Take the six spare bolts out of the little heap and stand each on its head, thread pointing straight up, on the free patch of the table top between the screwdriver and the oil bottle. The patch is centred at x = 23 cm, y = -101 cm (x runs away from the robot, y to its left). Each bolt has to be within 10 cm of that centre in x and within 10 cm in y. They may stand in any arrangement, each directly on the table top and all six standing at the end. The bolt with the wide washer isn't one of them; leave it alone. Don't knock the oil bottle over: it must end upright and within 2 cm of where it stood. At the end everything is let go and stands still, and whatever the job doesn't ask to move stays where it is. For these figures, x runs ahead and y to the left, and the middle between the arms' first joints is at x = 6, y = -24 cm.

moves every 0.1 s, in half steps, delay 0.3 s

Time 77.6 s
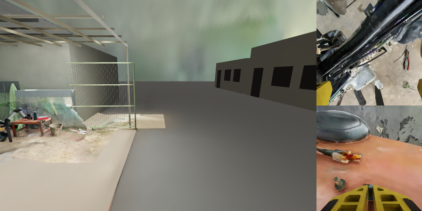C512 R000786999463531588591494540005 L000717923461590520545500589094

hold
R497480504508498498517
R492456506514494497517
R492454506516494496511
R492454506516494496500
R496422502521492494500
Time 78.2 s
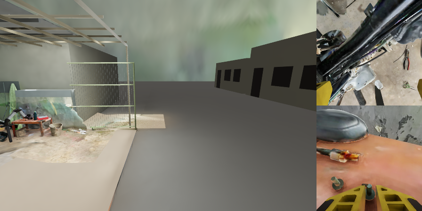C512 R000786999464532588592494539021 L000717923461590520545500589094

R501390497529492490500
R494400488519488488500
R486414482509486487500
R470442477484480477500
R452472468461476468500
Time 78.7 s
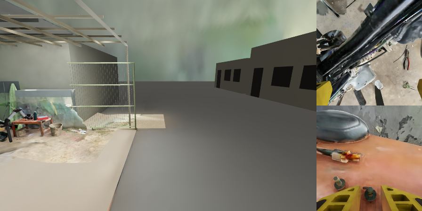C512 R000783999464531588591493540022 L000717923461590520545500589094

R433478456443470455500
R417472448435462448500
R410490438428460442500
R418518427423460441500
R426522421424464433500
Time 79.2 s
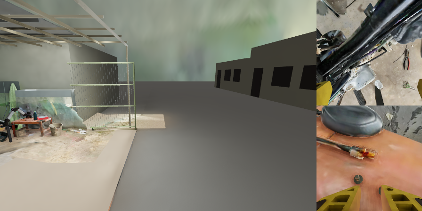C512 R000779999462562569582488556022 L000717923461590520545500589094

R432514423429466431500
R437508424435468425500
R441500427440468421500
R444492430445472418500
R446486433450474415500
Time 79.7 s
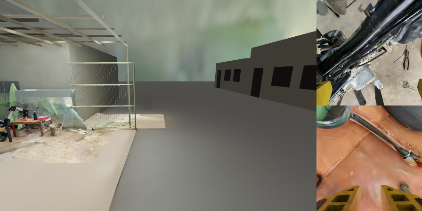C512 R000779999481593533562485577022 L000717923461590520545500589094

R445482440458474418500
R445480445466476419500
R455484460477482438500
R463486472486488455500
R487494480491494473500
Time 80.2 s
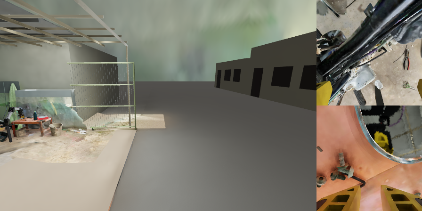C512 R000779999525596509534483592022 L000717923461590520545500589094

R502502490495500487500
R513502495497504495500
R510502502
R509496504
R508492503
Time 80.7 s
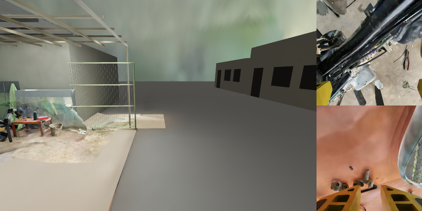C512 R000782999541591506523483596022 L000717923461590520545500589094

R507488501
R507488501
R504488500
R504488500
R504488500
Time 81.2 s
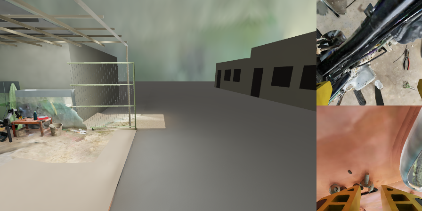C512 R000783999541591506524483596022 L000717923461590520545500589094

R504488500
R506488499
R504488500
R504488500
R507488501
R504488500
R505470502504500504495
R506452504507498505495
R508452503507496505500
R507448505510496506500
R506476504504494504500
R507508501499494503500
R507518501496496502500
R507512501496496502500
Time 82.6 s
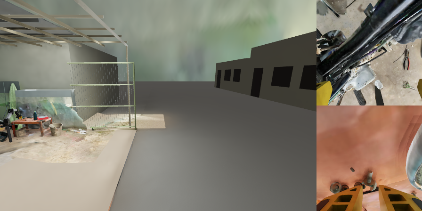C512 R000783999542591505523485596017 L000717923461590520545500589094

R501506502
R497510499
R498516496496498500500
R499518494494498501500
R499514498
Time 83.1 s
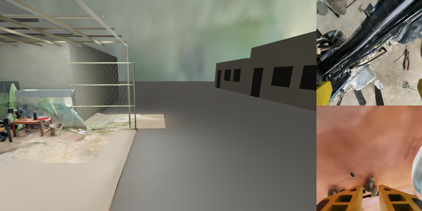C512 R000786999542591504521486597017 L000717923461590520545500589094

R496502502500498500500
R496502502
R496502502
hold
hold
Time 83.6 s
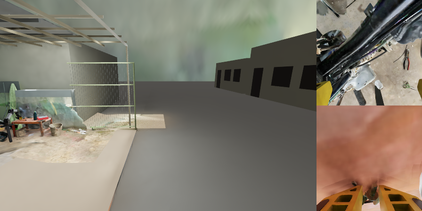C512 R000788999543590502521488597017 L000717923461590520545500589094

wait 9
R501500497500500500495
R502500495497500499495
R503500492497500499494
R503498492497500499495
R504504489495500498495
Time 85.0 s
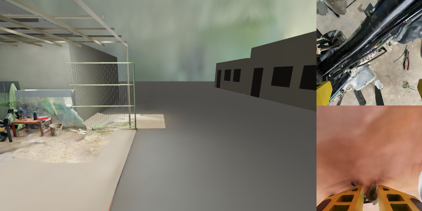C512 R000788999543590503520487597013 L000717923461590520545500589094

R505510488495500498495
R504508487495500498495
R504508487495500498495
R503508487495500498495
R503508487493500499506
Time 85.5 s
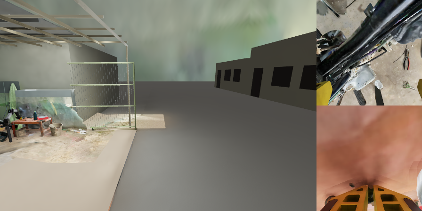C512 R000788999543590503520487597005 L000717923461590520545500589094

R503508487493500499500
R503508487493500499500
R503508487493500499500
R503508487493500499500
R503508487493500499500
R503508487494500501500
R503508487494500501500
R503508487
R503508487
R498454501507500505500
R494400514523500511500
R489382523529502521500
R483368538539502532500
R499380550544508552500
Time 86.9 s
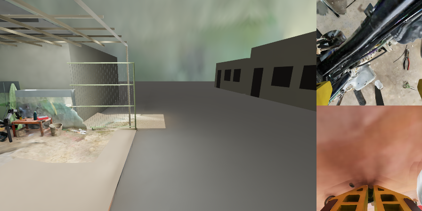C512 R000788999543590503519488597006 L000717923461590520545500589094

R515406548544514565500
R544424547546520578500
R558428552553524583500
R563420553561526586500
R561408559570528585500
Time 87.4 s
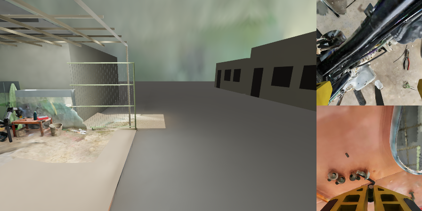C512 R000777999519597512532482593006 L000717923461590520545500589094

R560400561579526581500
R565394561585526578500
R570386559591526573500
R576378558597526567500
R580368551604526559500
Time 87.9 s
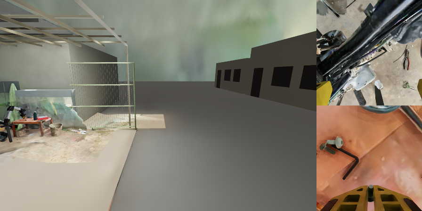C512 R000777999480592535562484577006 L000717923461590520545500589094

R584358547609524552500
R586374537606526545500
R590392526603528540500
R579436514584526533500
R570484500567526531500
